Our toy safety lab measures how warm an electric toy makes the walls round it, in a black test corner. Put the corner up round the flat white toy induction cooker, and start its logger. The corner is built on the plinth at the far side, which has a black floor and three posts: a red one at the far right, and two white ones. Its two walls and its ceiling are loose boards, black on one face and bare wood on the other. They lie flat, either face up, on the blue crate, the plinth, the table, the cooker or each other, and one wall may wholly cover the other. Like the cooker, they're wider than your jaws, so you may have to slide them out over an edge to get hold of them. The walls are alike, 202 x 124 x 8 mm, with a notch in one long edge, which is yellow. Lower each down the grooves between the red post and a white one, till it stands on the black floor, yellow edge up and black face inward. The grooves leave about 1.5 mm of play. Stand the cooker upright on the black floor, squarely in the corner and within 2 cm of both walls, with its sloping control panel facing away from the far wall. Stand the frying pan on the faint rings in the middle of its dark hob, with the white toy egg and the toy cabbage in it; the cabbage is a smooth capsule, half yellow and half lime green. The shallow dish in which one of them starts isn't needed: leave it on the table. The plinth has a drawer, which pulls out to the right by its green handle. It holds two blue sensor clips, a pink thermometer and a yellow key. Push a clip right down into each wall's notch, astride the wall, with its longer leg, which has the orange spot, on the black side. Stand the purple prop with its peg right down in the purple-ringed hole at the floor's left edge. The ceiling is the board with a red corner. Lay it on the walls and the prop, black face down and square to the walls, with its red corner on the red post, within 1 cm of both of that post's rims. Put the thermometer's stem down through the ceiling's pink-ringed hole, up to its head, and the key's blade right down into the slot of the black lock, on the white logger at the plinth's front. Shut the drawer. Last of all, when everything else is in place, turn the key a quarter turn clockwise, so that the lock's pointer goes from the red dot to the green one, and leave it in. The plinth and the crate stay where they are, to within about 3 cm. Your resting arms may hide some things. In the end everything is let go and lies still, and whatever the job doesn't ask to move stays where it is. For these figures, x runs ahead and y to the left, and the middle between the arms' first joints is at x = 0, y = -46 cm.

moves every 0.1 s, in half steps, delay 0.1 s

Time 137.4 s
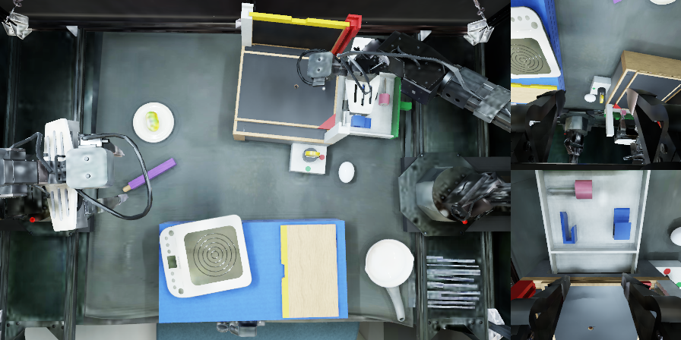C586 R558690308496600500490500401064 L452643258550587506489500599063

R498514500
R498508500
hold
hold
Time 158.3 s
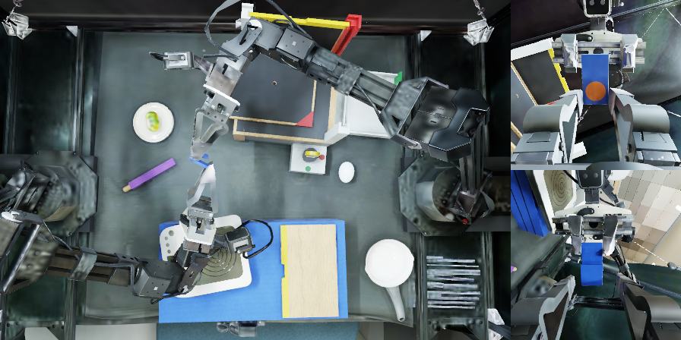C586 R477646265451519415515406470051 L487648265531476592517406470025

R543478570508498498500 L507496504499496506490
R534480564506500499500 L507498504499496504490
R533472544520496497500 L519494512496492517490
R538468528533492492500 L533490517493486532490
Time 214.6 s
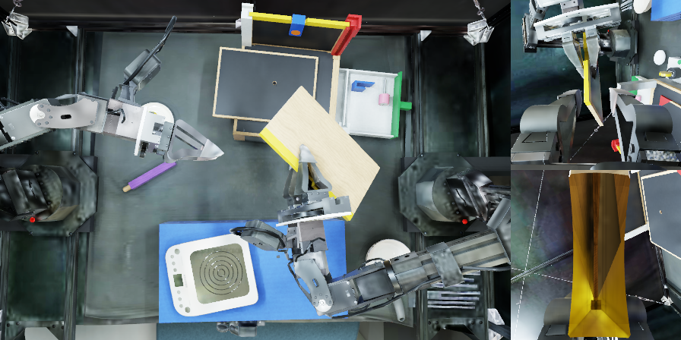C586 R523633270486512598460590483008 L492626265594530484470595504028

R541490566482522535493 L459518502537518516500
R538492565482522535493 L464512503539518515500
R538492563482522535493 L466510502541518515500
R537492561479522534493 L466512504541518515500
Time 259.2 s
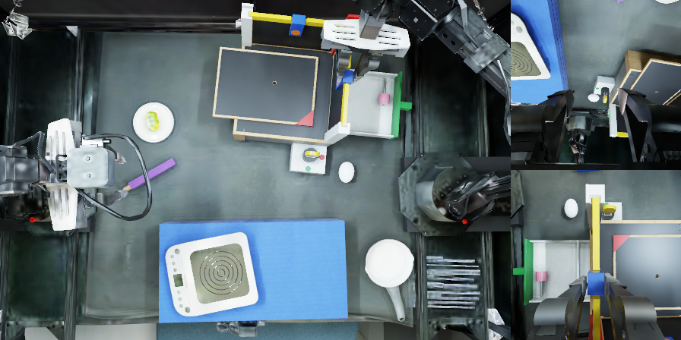C586 R552668307494594466401497511025 L452643259550586501490504599045

R500440498 L527510559460484489500
R498434499 L522508540469490491500
R500428484505486505500 L522514540467490489494
R505422468511476510500 L523520544462492488494
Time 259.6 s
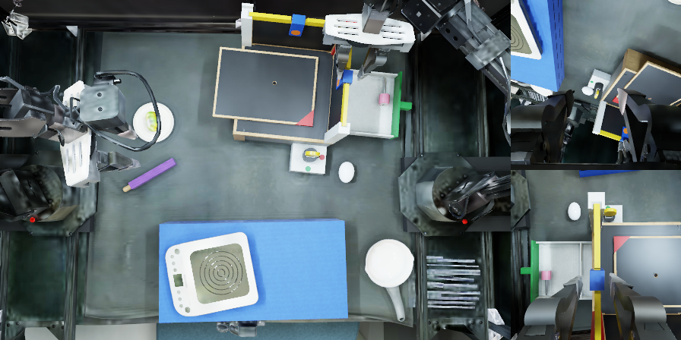C586 R552663307496594465401499510032 L457645269555583489483525595044

R501434471511478510500 L516516539469492491500
R501450461513474511500 L517518545467492491500
R505460453513466513500 L521524546462494488500
R509466442514460515500 L525530562458490487500
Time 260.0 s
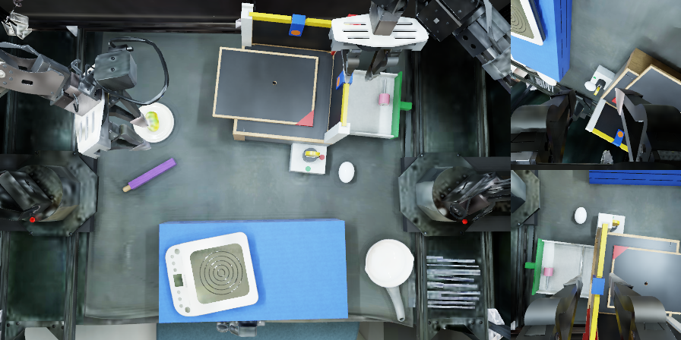C586 R553655302496595469400494496032 L460650277560576476481543588040

R509472442513460513500 L525532568456488486500
R507482459511474510500 L517518543471492489500
R505486460511474510500 L517516545472492486500
R508486457511470510500 L523518552470494485500
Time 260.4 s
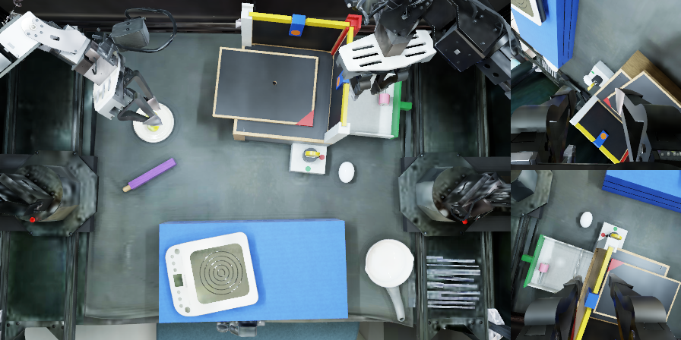C586 R555651294495596474404488475032 L463657287565566463478563575040

R505486462510474508500 L518512549474494488500
R505488462511472510500 L518514551472494488500
R509490459511470512500 L523520554470494485500
R505490462511474510500 L517516547474494486500
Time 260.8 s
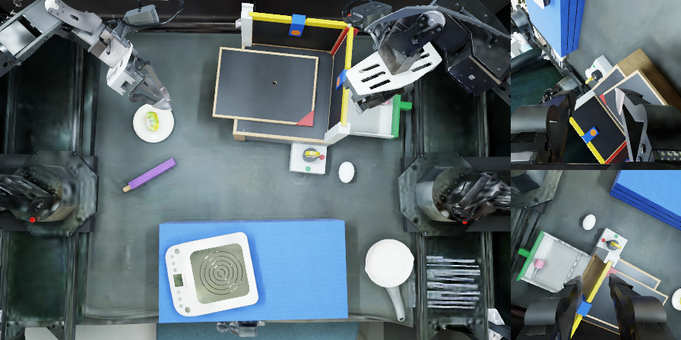C586 R556650288494597478410485459032 L466663295570556455479576561040

R505490460510474508500 L518518551474494486500
R506492457511470510500 L522522556472494484500
R505492462508472508500 L518520551476496485500
R505492462508472508500 L517522555476494485500
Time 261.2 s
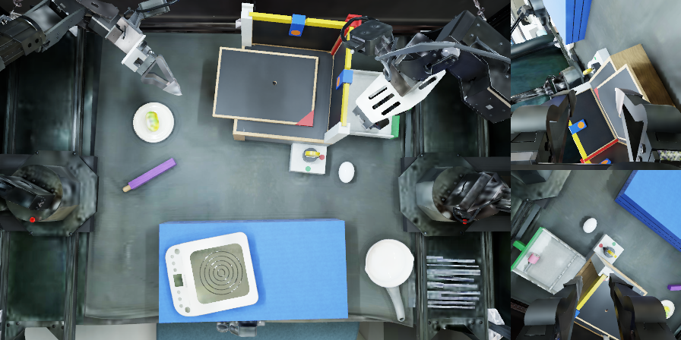C586 R557649282492598483419483444032 L469671303574543448481587546040

R507494459509472510500 L520526557473494484500
R505492462509472510500 L519524555476494485500
R505492462509472510500 L521524555476496485500
R505494462508472508500 L523528554474496486500
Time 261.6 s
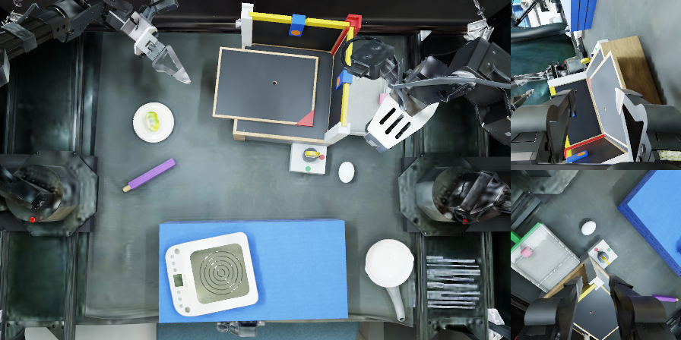C586 R559648276489598486430482431032 L472679311577530444484594530040

R505494462508472508500 L523528552474496486500
R505494460508472508500 L533530544476496485500
R505494460511470510500 L545530534476496487500
R505496462508472508500 L549526525479496489500
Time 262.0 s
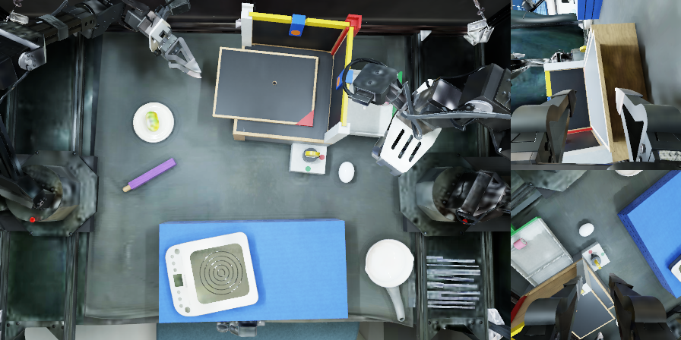C586 R560648269486598489443483420032 L477689319580517442488598513040

R506494455511468510500 L536504512489498488500
R509494451511464512500 L519484504498500490500
R509492444513458513500 L509474504502500491500
R507492445513458513500 L503472505502500493500
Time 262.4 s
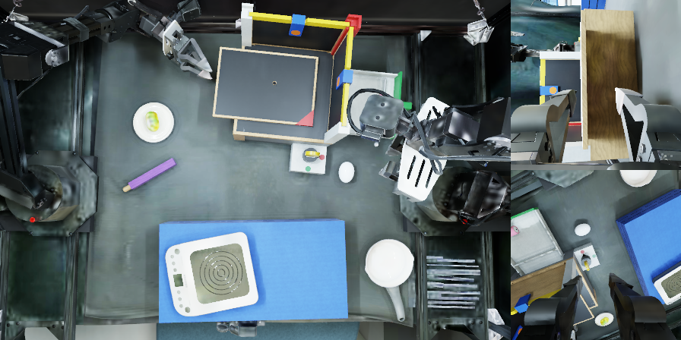C586 R561647263482598492458485411032 L482694320581511443490599504040

R507492443511458514500 L505472503502502493500
R507492445511458512500 L505472503502502493500
R508492449511462512500 L503476503
R506494455511466510500 L502482500
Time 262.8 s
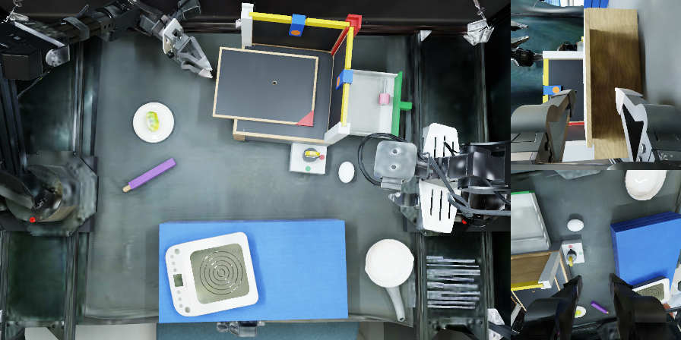C586 R563645253475597494486490402032 L482693321581509442492600504040

R505494462508472508500 L502486501
R500498475505482505500 L502486501
R500498482505486503500 L502488500
R500498484505486503500 L500492500
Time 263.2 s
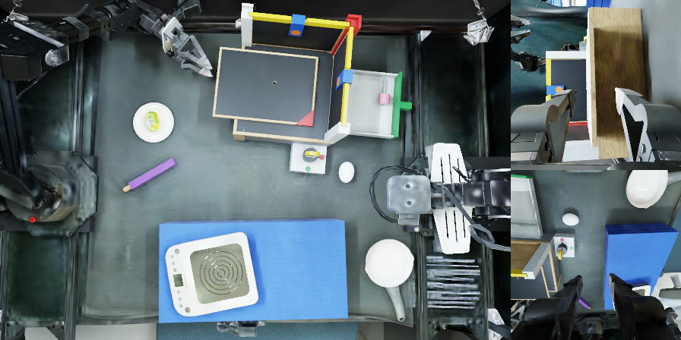C586 R564644247472596494500494400032 L482692321581508442493600505040

R499498480505486503500
R499496480503486503500
R499496480503486503500
R499498480505486503500
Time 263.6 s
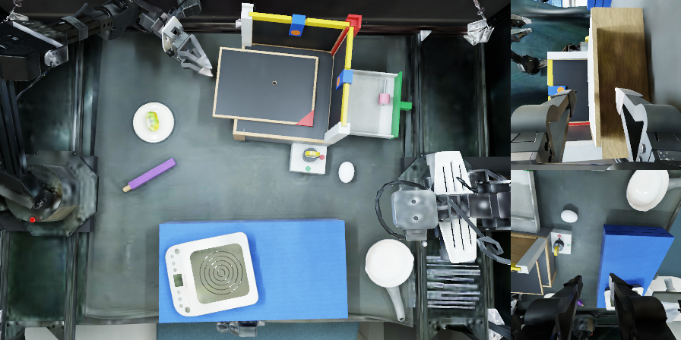C586 R565643244470595494508497400032 L482691321581508442493600505040

R500500484502488501500
R498500490502494500500
R497500497
R497500495
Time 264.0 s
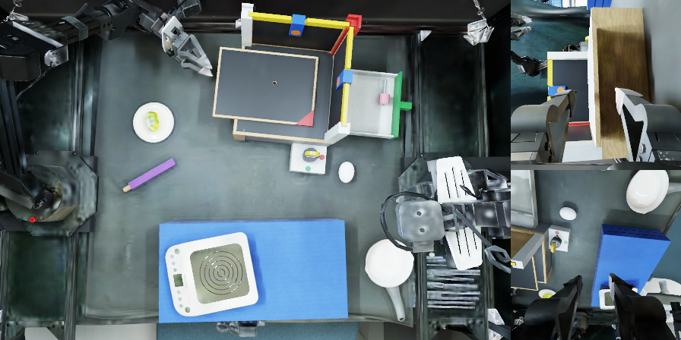C586 R565643243469595494513499401032 L482691321581509442493600505040

R497500495
R497500495
R497500497
hold
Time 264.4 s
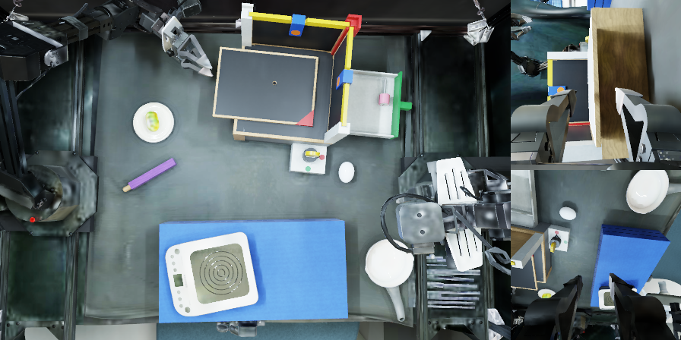C586 R566643242469595494514499401032 L482691321581509442493600505040

hold
hold
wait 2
L518502488
L535504475
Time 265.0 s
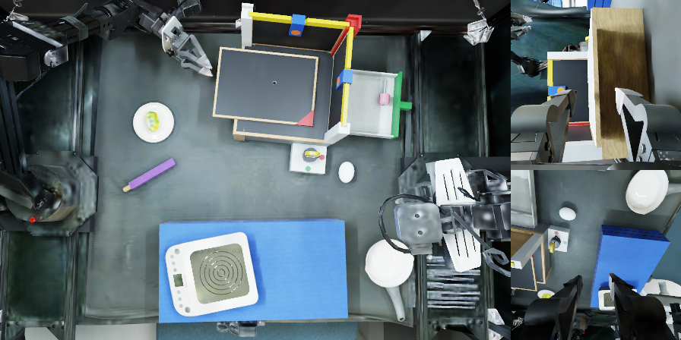C586 R565643242469595495514499401032 L482691321581509442493600505040

L549506464
L553508456
L540508468
L526506479
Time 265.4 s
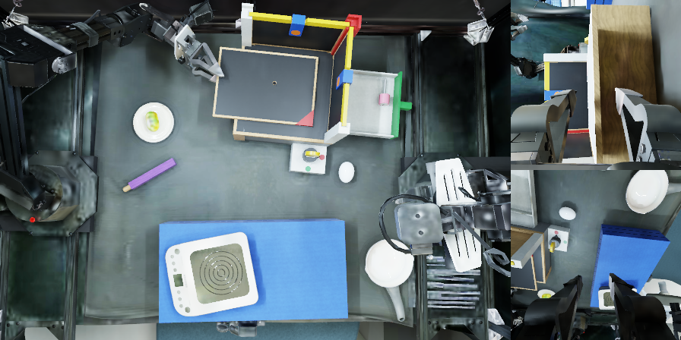C586 R565643242469595494514499401032 L490691316581509442493600505040

L512504491
L507504494
L503504497
L503504495
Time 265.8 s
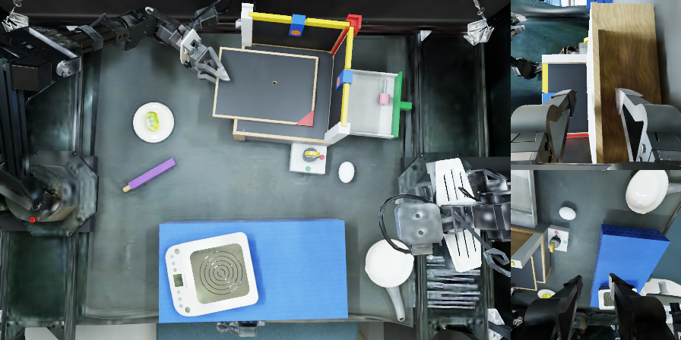C586 R565643242469595494514499401032 L492692314581509442493600505040

L501504496
L501504496
L501504496500500500460
L501502498500500500460
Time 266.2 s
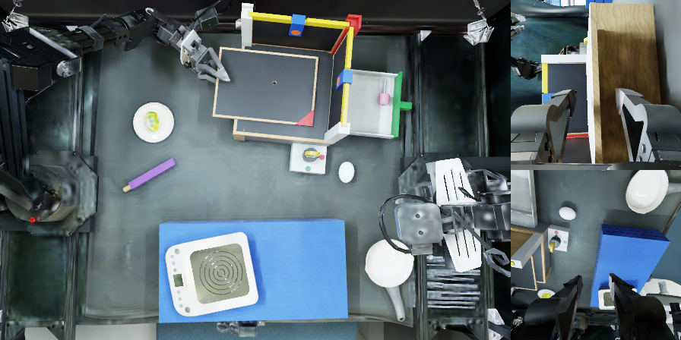C586 R565643242469595494514499401032 L492692314581509442493600505033

L500500498500500500474
L500502500500500500493
L500504500500500502493
L500504500500500502494
